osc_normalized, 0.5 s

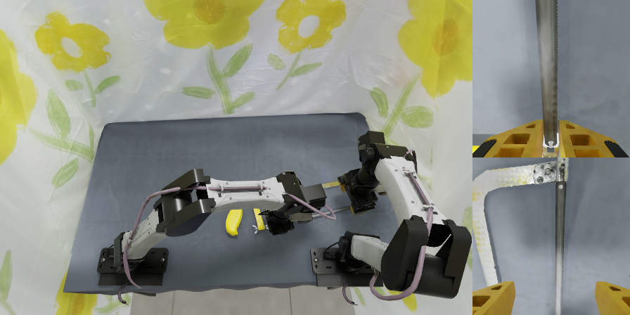R 163 -329 83, -1 1 -100, -97 -24 1, 57. L 103 -108 28, -1 5 -100, -97 -23 0, 9. Camera -146 -14 872, 50 2 -87, 0 -100 -2

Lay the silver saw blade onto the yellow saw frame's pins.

[0.000, 0.000, 0.000, 0.000, 0.000, 0.000, -0.19, 0.008, -0.004, 0.006, -0.011, -0.004, 0.008, 0.37]
